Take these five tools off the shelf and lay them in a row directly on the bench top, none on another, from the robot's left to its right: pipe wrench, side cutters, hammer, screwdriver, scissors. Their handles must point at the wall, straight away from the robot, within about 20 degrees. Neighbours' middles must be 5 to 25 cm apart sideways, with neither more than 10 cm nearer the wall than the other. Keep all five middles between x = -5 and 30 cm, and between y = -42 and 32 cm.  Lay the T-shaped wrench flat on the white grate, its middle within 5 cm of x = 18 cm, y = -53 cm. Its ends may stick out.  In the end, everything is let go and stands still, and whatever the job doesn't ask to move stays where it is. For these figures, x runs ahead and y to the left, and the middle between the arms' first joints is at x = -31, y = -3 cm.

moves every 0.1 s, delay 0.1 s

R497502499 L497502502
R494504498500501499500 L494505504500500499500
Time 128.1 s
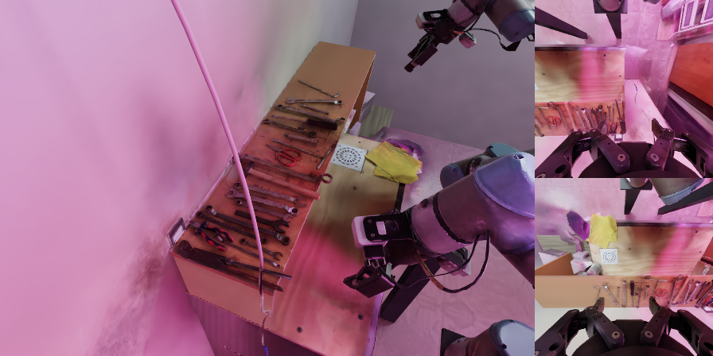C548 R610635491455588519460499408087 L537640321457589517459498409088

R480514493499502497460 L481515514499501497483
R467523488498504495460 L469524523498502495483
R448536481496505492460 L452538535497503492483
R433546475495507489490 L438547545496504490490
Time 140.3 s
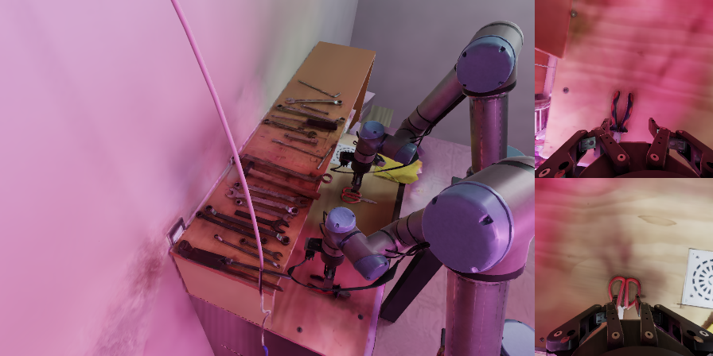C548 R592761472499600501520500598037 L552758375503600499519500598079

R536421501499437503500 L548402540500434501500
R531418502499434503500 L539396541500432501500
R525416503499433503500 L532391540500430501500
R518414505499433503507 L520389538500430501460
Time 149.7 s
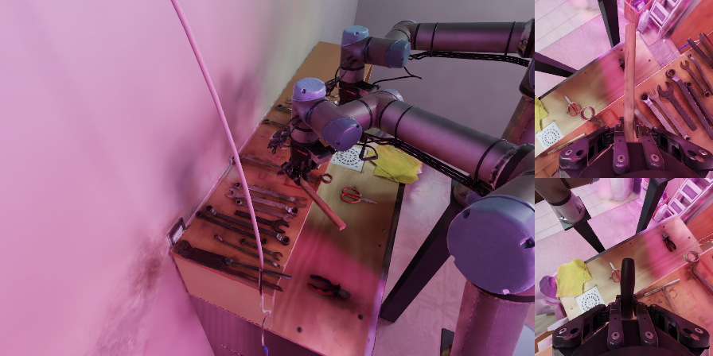C548 R572686475508599489416500446026 L527687412500600499411500454023

R539535429500570500490 L591503443500568500490
R537546432500570500490 L587516447500569500490
R535553434500570501490 L584527451500569500490
R531559439500570501490 L579544457500569500490
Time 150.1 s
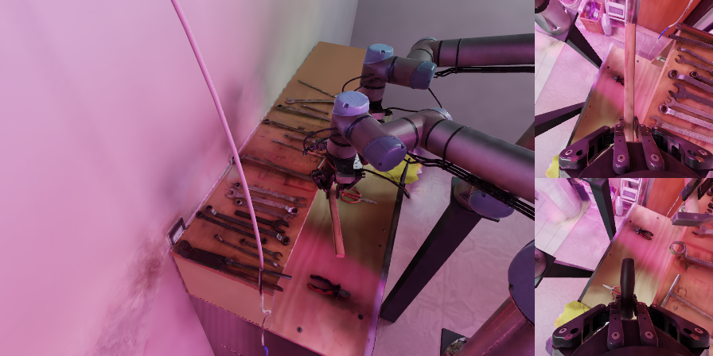C548 R581694458500599487400501502026 L549688399500600499400500509023

R528563444500571501490 L575557462501568500490
R520569457499571501490 L565570469501568500490
R512574468499571501490 L557579474501568500490
R503580482499570501490 L542588481501568500490
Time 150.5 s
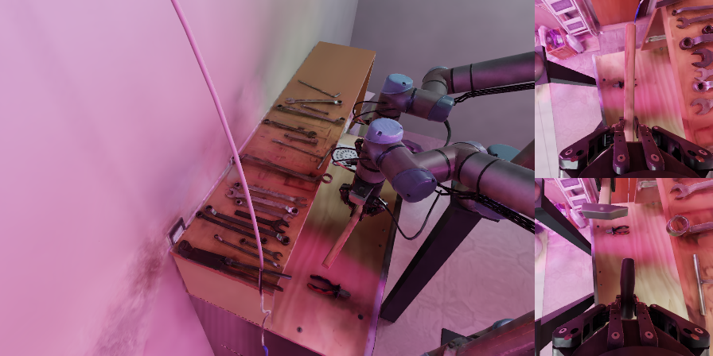C548 R587709445492599489418500558026 L567701389500600499422501562023

R497586492499570500490 L530595486500568500490
R493589498500570500490 L518600491500568500490
R491591502500570500490 L511604494500568500490
R488590504500567500490 L506605496500566500490
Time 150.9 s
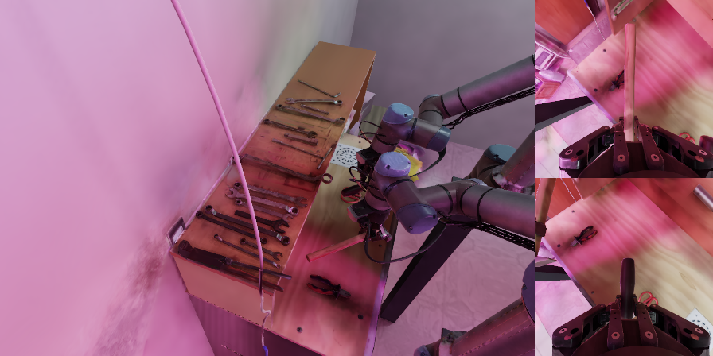C548 R587729442487599495464500593026 L575723386500600500468500595023

R487590506500564501490 L503605497500564500490
R483585508500552501490 L502601497500554500490
R479582509500541501490 L502596498500544500490
R478573509500527500490 L502584498500530500490
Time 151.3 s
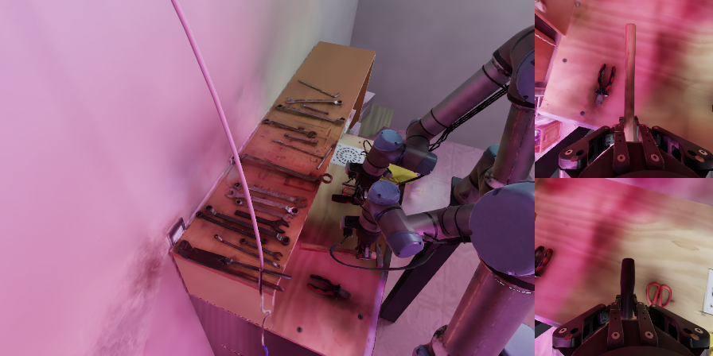C548 R583750443487599502516500599026 L576749385500600500519500598023

R477564510500517500490 L501573498500519500490
R482551507500509500490 L501556499500510500490
R487540505500505500490 L501542499500505500490
R492527503 L501528500
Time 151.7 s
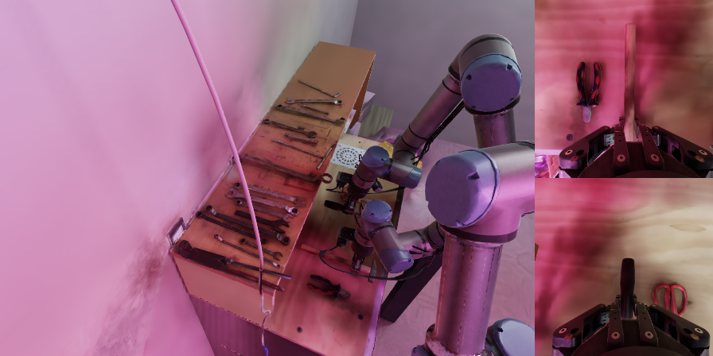C548 R578766446487599505534500594026 L576767385500600499538501592023

R496518502 L501518500
R498511501500500500520 L501510501500501500519
R499506500500500500520 L500506501500501500519
R499503500500500500520 L500503501500501500520
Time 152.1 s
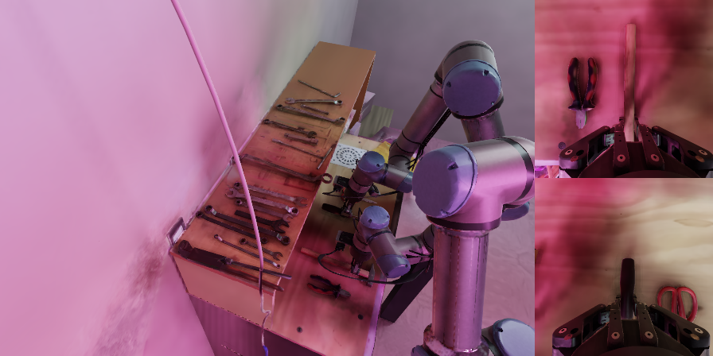C548 R577771446487599505535500594026 L576772384500600499539501592023

R499501500500500500520 L500501501501500500519
R499501500500500500512 L500500502501500500519
hold
hold
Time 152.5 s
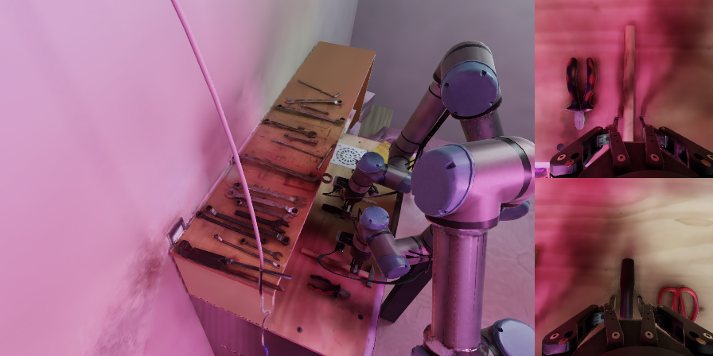C548 R577772446488599505535500594046 L576773385500600500540500592042

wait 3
R500497500 L500498499
R501495500 L500495499
R503483499500497500500 L498483498500497500500
R506472498500494500500 L496471497500494500500
R512456496500483498500 L488451492500484500500
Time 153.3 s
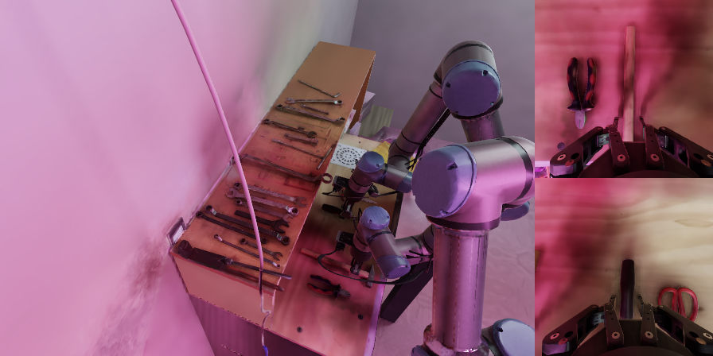C548 R577771446487599505535500594045 L576772385500600500539500592042

R516443494499473497500 L481434486500474500500
R518431493499459495500 L472419480500460500500
R517423493499449493500 L464408475500449500500
R514417494500441492500 L460400475500442500500
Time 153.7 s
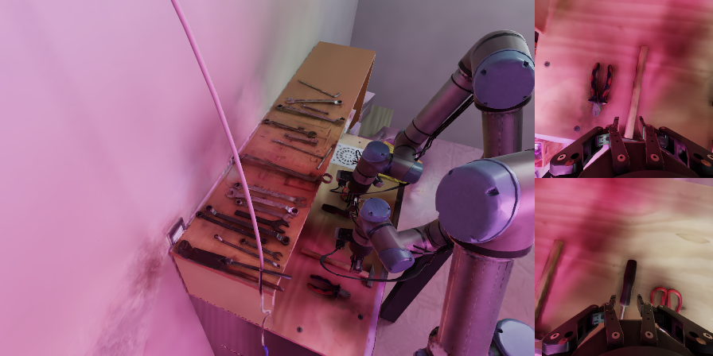C548 R580758445489599502515500599045 L572758382500600500520500598042

R510413496501436491500 L457394475500437500500
R507410498503434492500 L457391478500434500500
R505409499504433492500 L458388481500433500500
R504408500505432492476 L458387486500433501509
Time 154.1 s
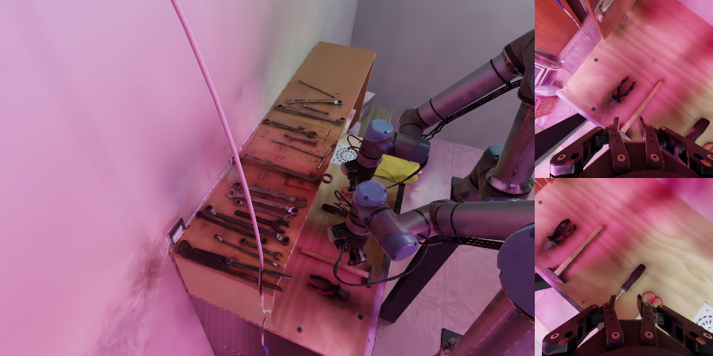C548 R582738444496600499464500593045 L562733376500600500470501595042

R503408500506432493476 L458386490500432501509
R499408502507432494476 L457388495500432501509
R495409503508432495490 L455390500500432501509
R488411506508432496491 L446404499500432500505
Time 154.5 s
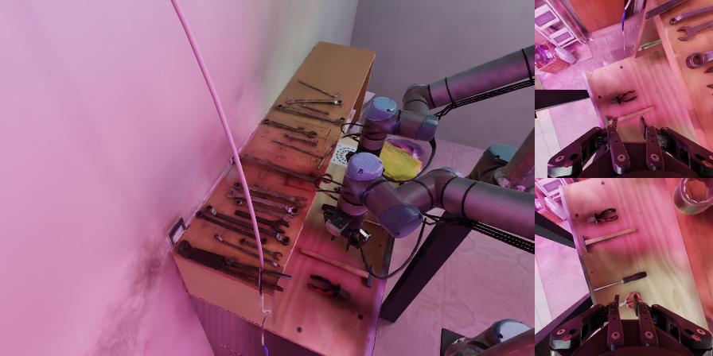C548 R582717444502600503419499559026 L552707374500600499423500564049

R482412508509432497500 L437418498500433500500
R473420512509432498500 L423443490500433500500
R466426515510431499500 L411465482500433500500
R455444520510431501500 L400483475500432500500
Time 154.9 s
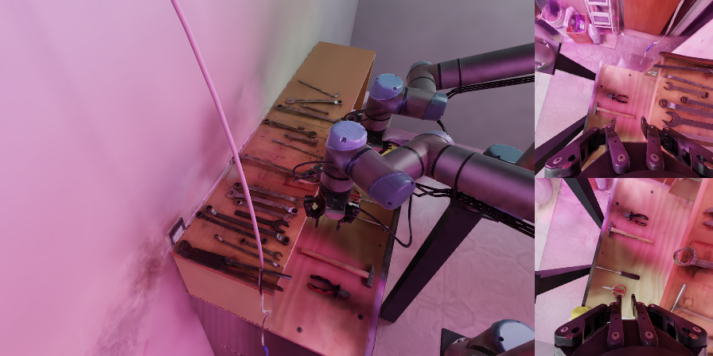C548 R578696446500599511400499506021 L537687374500600499401500512051

R445460524509431502500 L393495470500432500500
R435479528509433504500 L388501467500432500500
R428494531508434505500 L386505465500432500500
R426504532507442505500 L386507465500434500500
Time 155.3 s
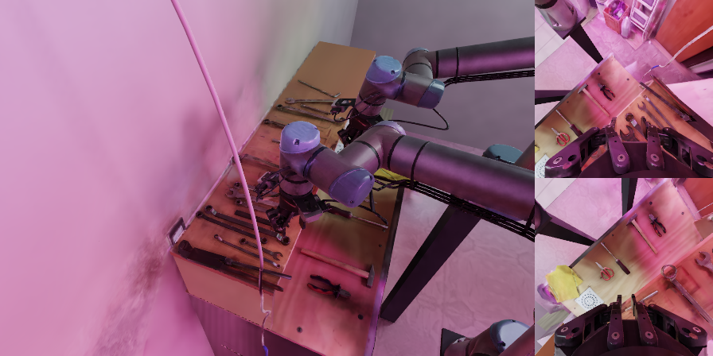C548 R566685451490598516413500451021 L512684368500600500410500457051

R426511532505450505500 L387509465500435501500
R434514528504464504500 L394511469500445500500
R442515525503475503500 L400513473500453500500
R457513518502485502500 L416514480500467500500
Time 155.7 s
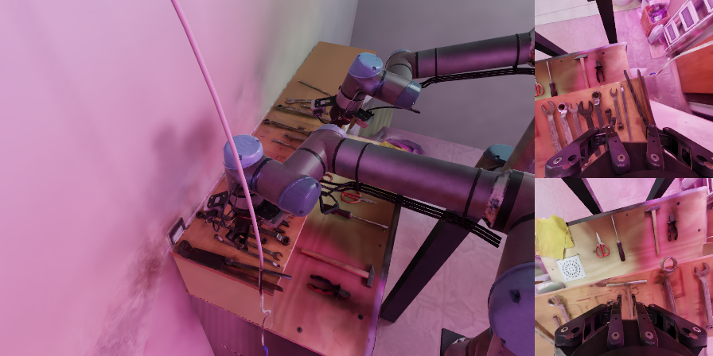C548 R548687459480597514442500419021 L485686360500600500444500417051

R470510513501492501500 L430515485500478500500
R482506508500496500500 L449512491500488500500
R490503505 L465509494500494500500
R495502503 L479505497500497500500
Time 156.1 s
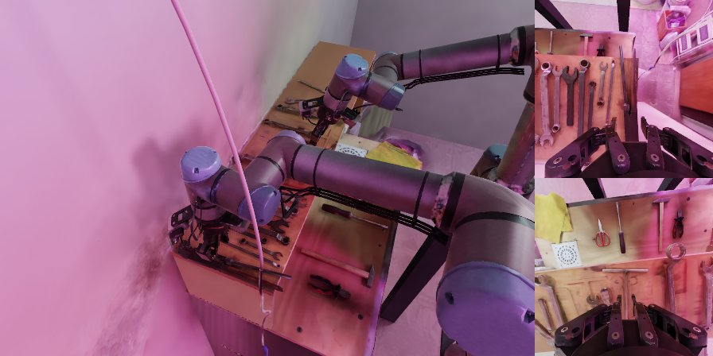C548 R540690463478597513450500414021 L467690356500600500464500407051

R498501502 L488503498
L494501499
L497500500
hold
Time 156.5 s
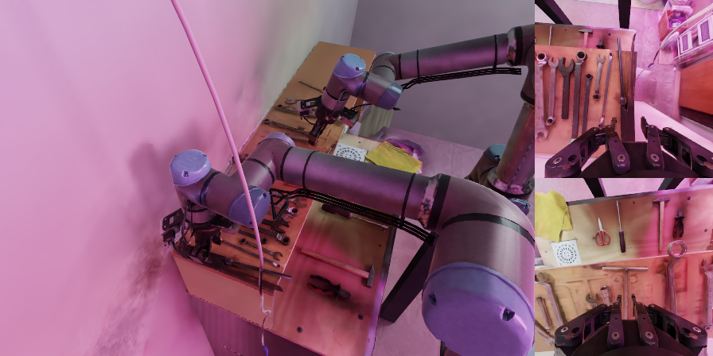C548 R539690463478597513450500413021 L464691356500600500466500406051

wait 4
R499504500 L502503499
R497508500 L503506499
R497510500 L505509499
R497512500 L506511499
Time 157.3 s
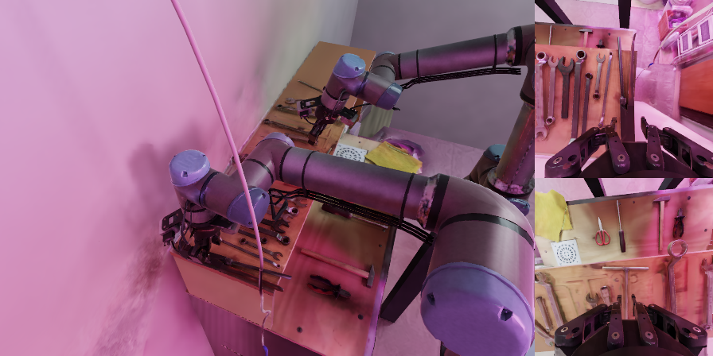C548 R539691463478597513450500413021 L463691356501600500466500406051

R496517501 L505513499
R495522502 L504516500
R495526502 L502520500
R494528503 L502523500
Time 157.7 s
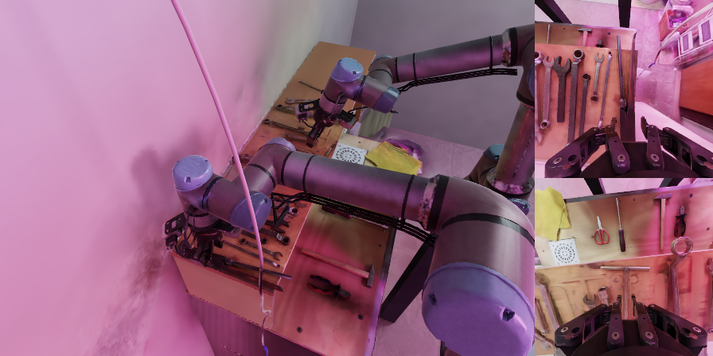C548 R538694464478597513450500413021 L464695355501600500466500406051

R495526503 L501523500
R495524503 L501523500
R496520502 L501519500
R497516502 L501516500
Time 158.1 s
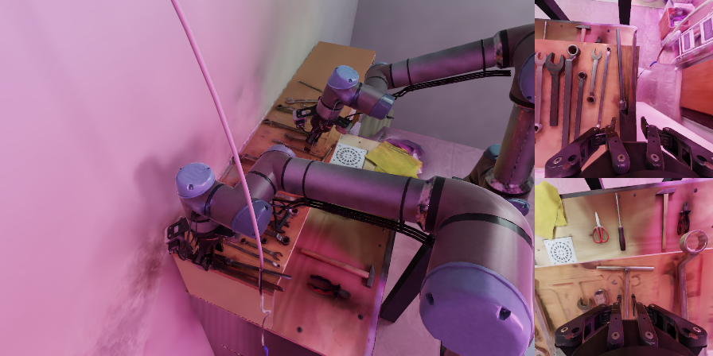C548 R536700464478597513450500413021 L465700355500600500466500406051

R498511501 L501511500
R499508501 L501508500
R500504500500500500479 L501504500499500500460
R500503500500500500479 L501502500499500500460
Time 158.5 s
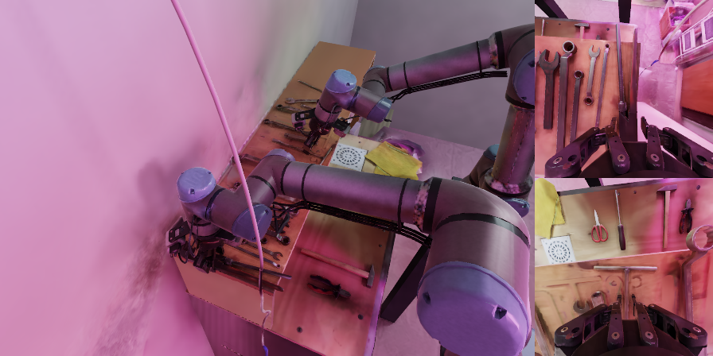C548 R536703465478597513450500413021 L465702355500600500466500406051

R501502500500500500479 L501501500499500500460
L501500501
R501501500500500500493 L501500501500500500460
R501501500500500500494 L500500500500500500462
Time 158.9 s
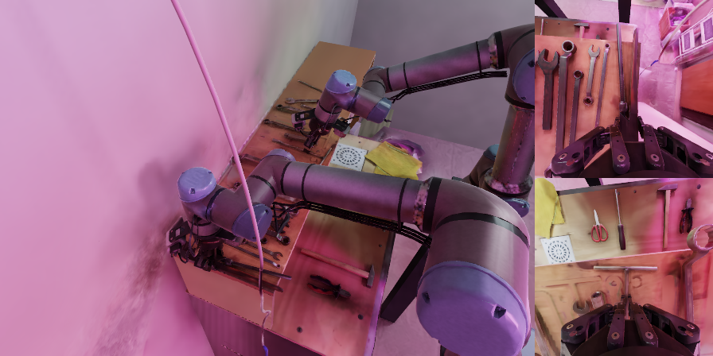C548 R536703465477597513450500413006 L465703355500600499466500406038

R501501500500500500494 L500500500500500500462
L500500500500500500462
R501500500 L500499500
R501499500 L500498500
R501493500 L501492500
R501487500 L501486500
R503477499 L502476500
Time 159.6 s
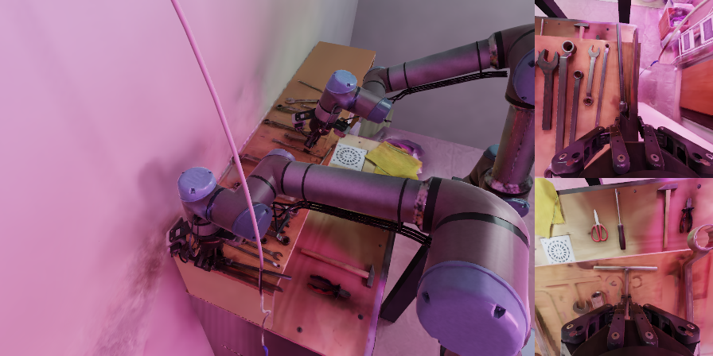C548 R536703465477597513450500413006 L465703355501600499466499406038

R504466498 L504466499
R509460496 L509458497
R514456494 L513455495
R513462494 L513461495
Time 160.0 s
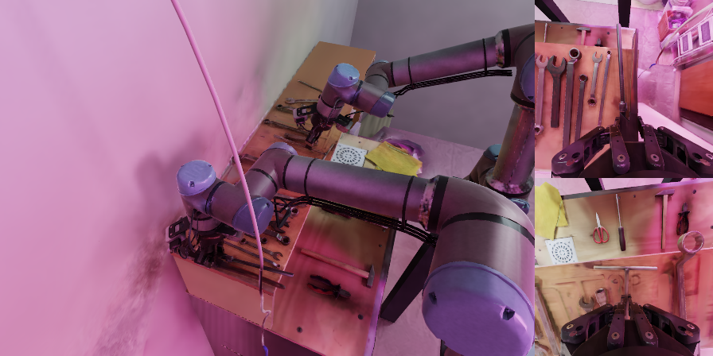C548 R537698464478597513450500413006 L466698355501600499466499406038

R512469495 L512468495
R508479496 L508477497
R505487497 L505485498
R502492498 L502490499
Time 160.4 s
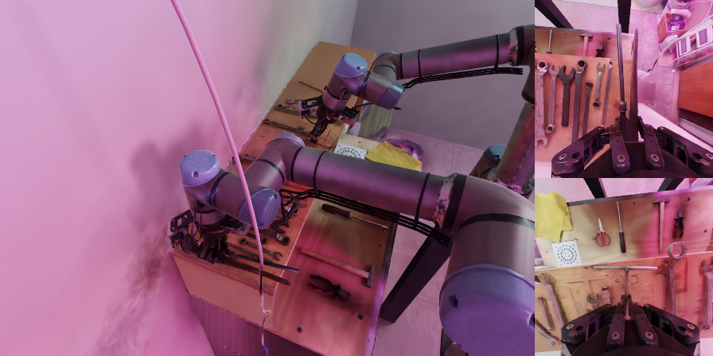C548 R540689463478597513450500413006 L469689354501600499466499406038

R501495499 L501493500
R500496499 L500495500
R500497500 L500495500
R499497500 L500496501
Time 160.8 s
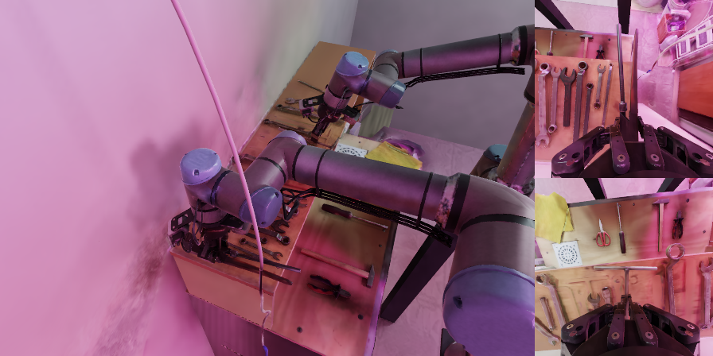C548 R541688463478597513450500413006 L469688353501600499466499406038

R499498500 L500497501
L499498501
hold
hold
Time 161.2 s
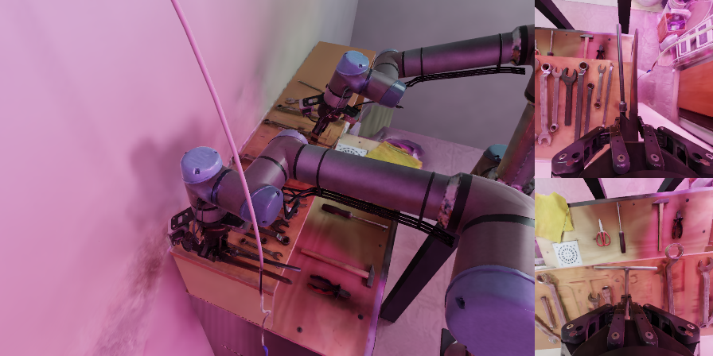C548 R540688463477597513450500413006 L469687354500600499466499406038

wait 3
L500502499
R504501502 L505502499500499500490
R508500503500501500494 L509502499500497500490
R526500509500504500494 L527501497500487500490
R542500515500508500494 L544499496500477500490
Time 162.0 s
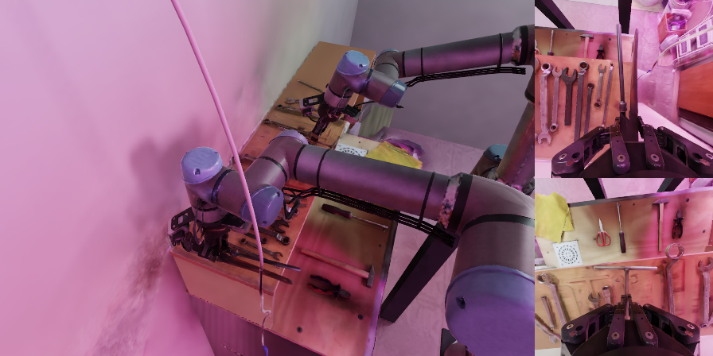C548 R541688463477596513450500413006 L470687353500600499467499406038

R566499523500512500494 L568497494500462500490
R584499530500516500494 L587497492500450500490
R598499535500519500494 L602497491500441500490
R607499538500521500494 L611498489500435500490
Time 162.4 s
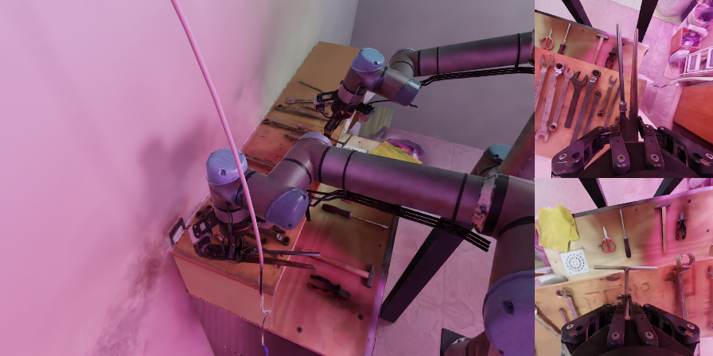C548 R555687468478596515443500418006 L484687352500600499494499400038

R612500539500522499494 L616499489500432500490
R614500539500523499494 L618499488500430500490
R614504540500523499494 L616507486500429500490
R612507542500523500494 L613514484500429500490
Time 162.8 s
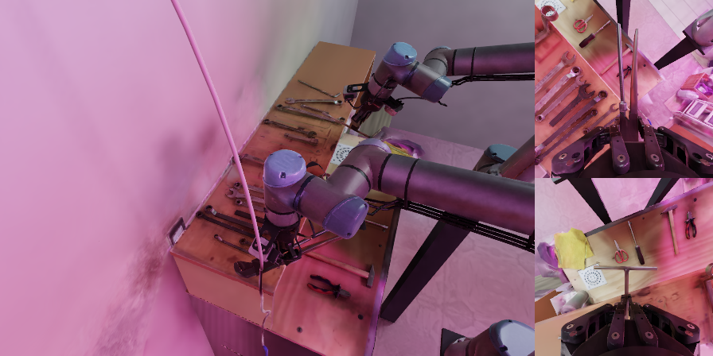C548 R577686476481596518431500428006 L508686350501600499542499409038

R608518546500523500494 L605531479500428501490
R603527549499523500494 L598546476500428501490
R597538553499523500494 L586564473500428501490
R593546557499523500494 L577577472500427500490
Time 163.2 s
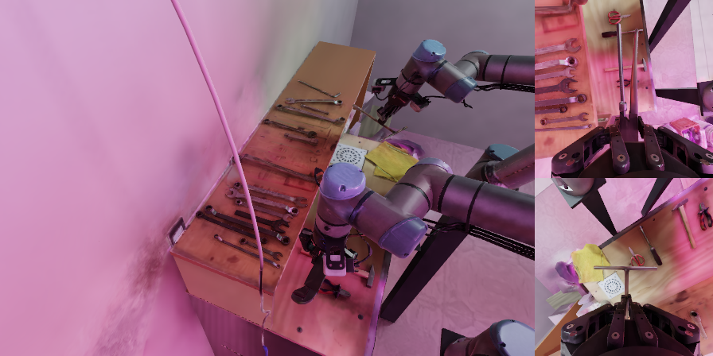C548 R607689489486596522417500445006 L537692346500600500589500454038

R588553558500522500494 L560591476500427500490
R583557559500522500494 L546599480500427500490
R565565554500522500494 L529607487500428500490
R548572549500523500494 L517612491500428500490
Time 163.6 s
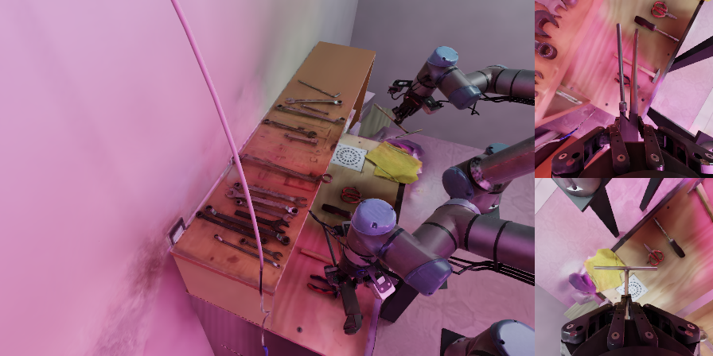C548 R628701503490597524408500462006 L552712340500600500599500513038

R521584540500523500494 L509615495500430500490
R498593532500523500494 L503616496500431500490
R479601526500523500494 L498611499500438500490
R466606521500523500494 L493606500500446500490
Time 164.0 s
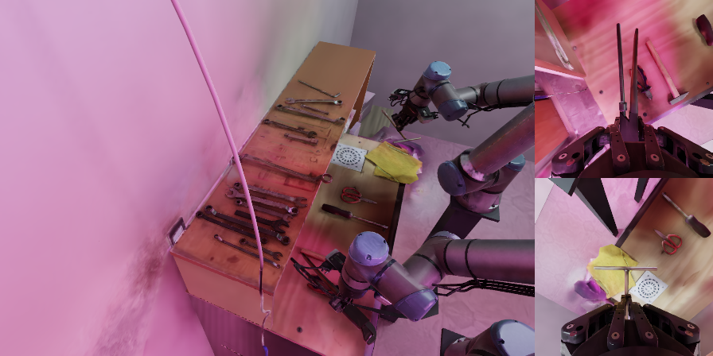C548 R635720514495596526402500480006 L554740340500600500575500566038

R458604519499521500494 L489591502499460500490
R453601519499519500494 L487579502499472500490
R448587521500515500494 L489560502499483500490
R444576522500512500494 L491546502500491500490
